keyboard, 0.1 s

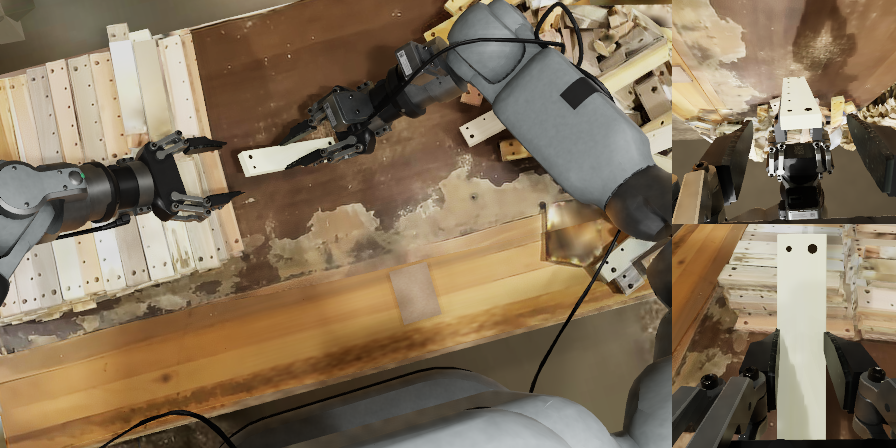R -62 1144 276, -81 50 -31, -36 -1 93, 30. L -132 1098 246, 74 62 28, -36 0 93, 61. Camera 1257, 0 99 16, 100 0 0

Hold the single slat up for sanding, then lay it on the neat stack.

R> x30 L> d2 f1 x1
